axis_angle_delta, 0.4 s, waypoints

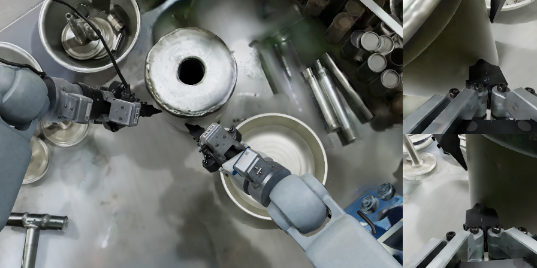R 433 -48 121, 63 53 -57, 65 -76 2, 0. L 471 6 128, -6 -71 -70, -89 35 -28, 0. Camera 256 -44 1160, 15 -3 -99, -17 -99 0

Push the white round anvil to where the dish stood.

right position: 0.1 -0.1 0.2; rotation: -0.48 0.70 0.52 0.1
left position: -0.1 -0.1 0.3; rotation: -0.80 -0.55 0.23 1.3; gripper: 0.0
